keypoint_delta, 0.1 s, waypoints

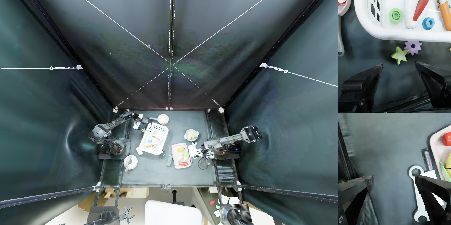R 304 1138 135, 6 96 -28, -97 12 22, 56. L -236 1177 427, 33 93 -19, -23 -11 -97, 60. Camera 1269, 2 90 44, 100 -2 0

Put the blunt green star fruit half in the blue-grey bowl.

R501500499495500501504499500 L496524499496493485495504493
